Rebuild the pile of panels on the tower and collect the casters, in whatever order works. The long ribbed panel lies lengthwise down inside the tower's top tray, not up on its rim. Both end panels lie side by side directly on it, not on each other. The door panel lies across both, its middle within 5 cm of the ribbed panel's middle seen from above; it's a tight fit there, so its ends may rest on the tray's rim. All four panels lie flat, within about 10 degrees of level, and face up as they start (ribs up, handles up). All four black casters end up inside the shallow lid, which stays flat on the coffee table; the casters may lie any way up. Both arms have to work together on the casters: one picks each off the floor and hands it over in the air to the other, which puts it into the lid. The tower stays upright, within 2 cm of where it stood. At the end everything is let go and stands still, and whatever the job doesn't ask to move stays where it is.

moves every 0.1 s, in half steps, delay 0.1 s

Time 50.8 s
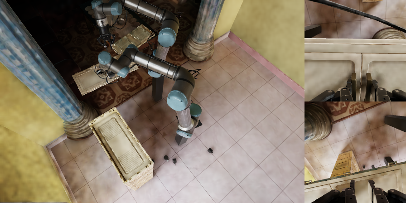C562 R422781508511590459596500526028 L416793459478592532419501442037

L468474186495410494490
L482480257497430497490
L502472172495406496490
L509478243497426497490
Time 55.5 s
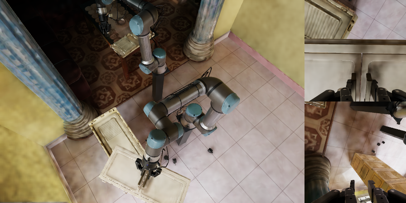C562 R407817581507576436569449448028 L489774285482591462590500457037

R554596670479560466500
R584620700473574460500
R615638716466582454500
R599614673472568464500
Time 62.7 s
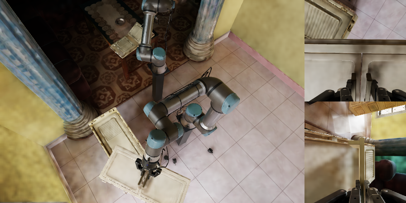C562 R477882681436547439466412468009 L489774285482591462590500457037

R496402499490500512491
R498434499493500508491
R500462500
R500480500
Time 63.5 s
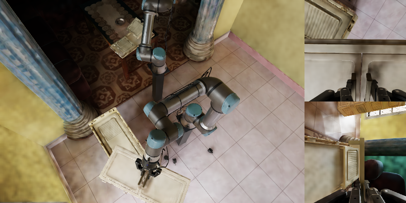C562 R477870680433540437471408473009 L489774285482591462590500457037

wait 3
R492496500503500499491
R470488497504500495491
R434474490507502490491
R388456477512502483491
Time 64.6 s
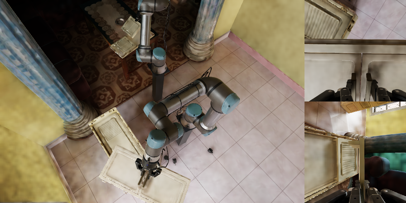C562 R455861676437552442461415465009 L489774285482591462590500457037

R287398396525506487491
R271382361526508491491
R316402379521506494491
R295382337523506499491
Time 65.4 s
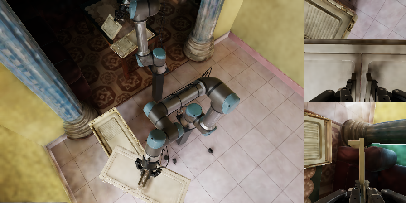C562 R409836646438565457455425452009 L489774285482591462590500457037

R391416346510502509491
R378390288512500516491
R410416331508500513491
R403394273507498519491
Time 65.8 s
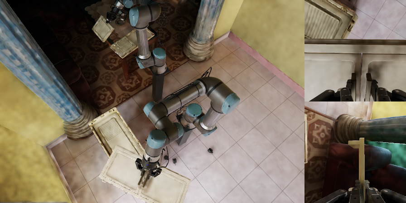C562 R394824625434564461458425449009 L489774285482591462590500457037

R432420322505498516491
R432402267504496522491
R454426320501496517491
R459412269499492523491
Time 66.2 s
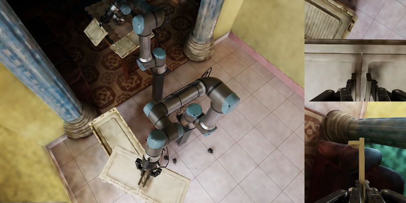C562 R385813601430560461464423447009 L489774285482591462590500457037

R474404234496490526491
R485422280498490520491
R501420261495488524491
R517426264493486523491
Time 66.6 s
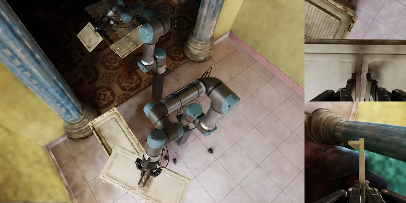C562 R382801570425552458475420446009 L489774285482591462590500457037

R529430268493484523491
R536440291492486520491
R534456339493488515491
R525472395495492509491
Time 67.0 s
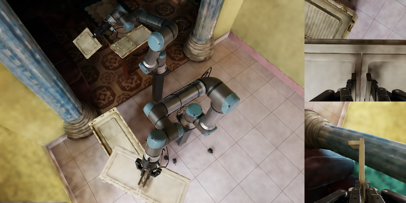C562 R385793545424544452485416447009 L489774285482591462590500457037

R515486438496494505491
R508494467
R505500485
R502502492
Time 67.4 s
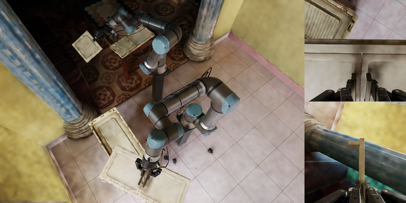C562 R387792540424542450487416448009 L489774285482591462590500457037

R501502496
R501502496
R501504498
R501504498
R500506492501500498491
R498512474502500494491
R493522448504498487491
R488532417508496482491
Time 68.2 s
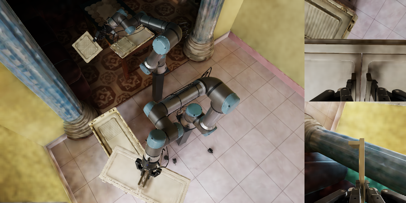C562 R387792538425543450487416447009 L489774285482591462590500457037

R485540386512496476491
R483540361515498473491
R482538335517502474491
R485528313517508478491
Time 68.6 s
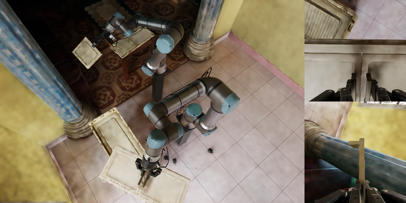C562 R385797524430553452479421443009 L489774285482591462590500457037

R489514295515512486491
R495496281511518493491
R507478270504522501491
R520458263495524509491
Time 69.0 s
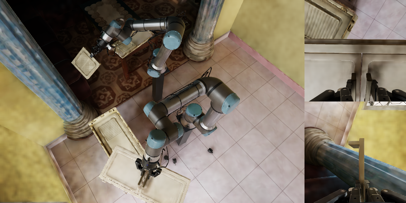C562 R384798499432560459471426439009 L489774285482591462590500457037

R537442262486526517491
R551430269479524521491
R566422282470524522491
R576420304466520521491
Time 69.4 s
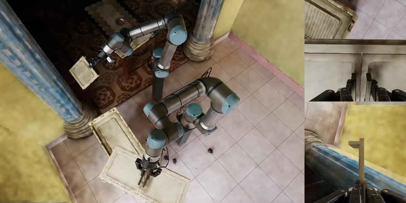C562 R388791471424554464470421446009 L489774285482591462590500457037

R578426330465518518491
R574436364468514515491
R558452401476510511491
R539470437483506507491
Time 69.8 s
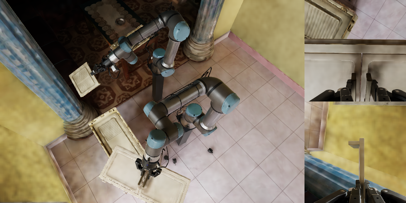C562 R397783452418543463473413460009 L489774285482591462590500457037

R524484464490504505491
R512494481495502503491
R505498491
R502500494
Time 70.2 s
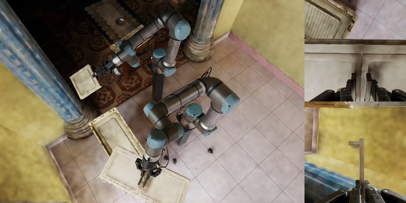C562 R400780447416539462474410464009 L489774285482591462590500457037

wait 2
R498502487
R495498456497498501491
R492494405
R496490339493496502491
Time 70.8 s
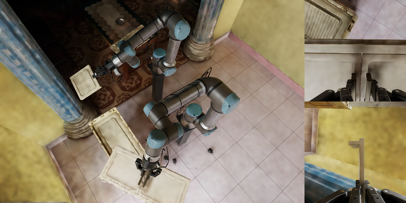C562 R399780442416539462475410464009 L489774285482591462590500457037

R509492270491496503491
R536502205486494504491
R539506254488496505491
R576522216486494506491
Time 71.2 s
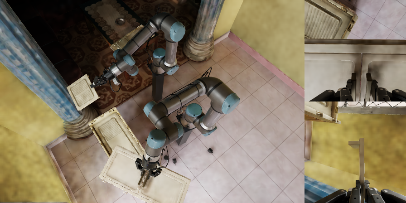C562 R401779413416536458477408468009 L489774285482591462590500457037

R566522290489496503491
R612538244486494504491
R593532305489496503491
R647550259484494503491
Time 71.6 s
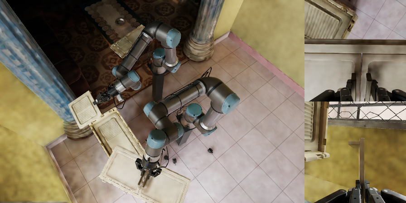C562 R410782388417532455479406472009 L489774285482591462590500457037

R621542316489496503491
R676562279484494503491
R642552333487496502491
R694572307484494503491
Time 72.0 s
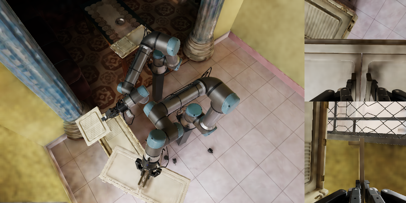C562 R427787363417528452481405477009 L489774285482591462590500457037

R654558357487496502491
R698574344485496502491
R721582351483494501491
R681568385487496502491
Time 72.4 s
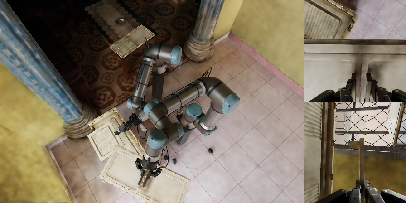C562 R448795344418525448482403482009 L489774285482591462590500457037

R678566399487496500491
R640554428489496501491
R599538451494498500491
R561526471
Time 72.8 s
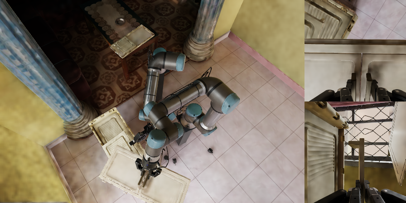C562 R468802333419521446483402487009 L489774285482591462590500457037

R534516485
R517510493
R508508496
R503506497
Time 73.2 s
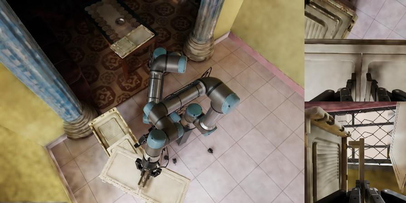C562 R472803331419521445483402488009 L489774285482591462590500457037

R503504499
R501504498
R501504498
R500504500
R500504500
R500516500
R501528498
R501538498
R503548499
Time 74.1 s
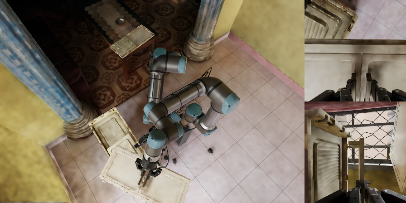C562 R472804330419521445483402488009 L489774285482591462590500457037

R503550499
R503552499
R503554499
R503554499
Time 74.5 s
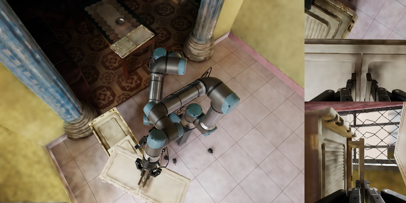C562 R472810330419521445483402488009 L489774285482591462590500457037

R500546500504500493491
R500536500508500488491
R500528500512500481514
R499520502516500476500
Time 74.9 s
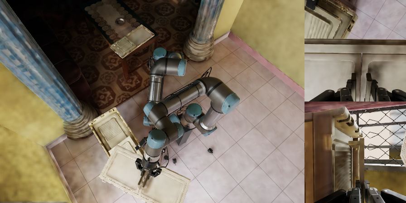C562 R472815330420524446480403487009 L489774285482591462590500457037

R499516502519500472506
R499520502522500471506
R499518502522500469508
R499514504522500469500
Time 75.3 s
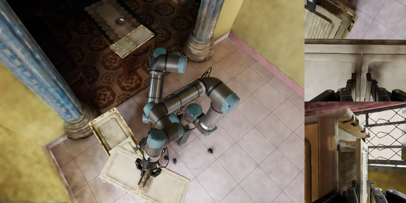C562 R472817330423537448469407479018 L489774285482591462590500457037

R499512504520500469508
R499510504520500469511
R505506506517500474509
R510504509515502479507
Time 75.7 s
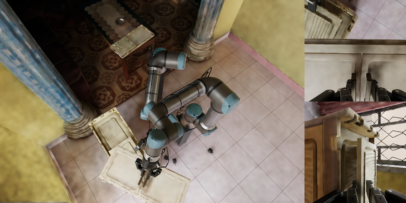C562 R473818330429551452458414471024 L489774285482591462590500457037

R519494514509502486500
R525484520505502491500
R532448525
R540414527
